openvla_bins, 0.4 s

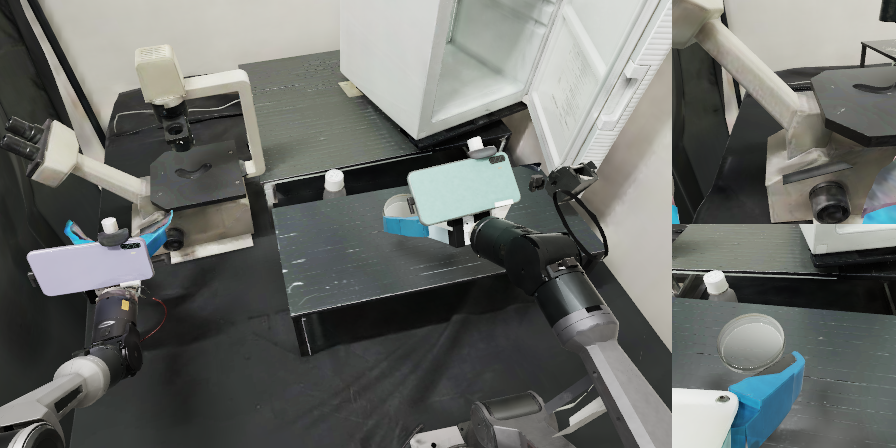R 153 -13 763, -23 -22 95, 96 -22 18, 117. L -395 -16 807, -25 -68 69, 97 -15 20, 136. Camera 776, -1 -66 -75

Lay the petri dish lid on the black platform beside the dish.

121 116 163 129 129 130 219 128 128 128 128 128 128 255
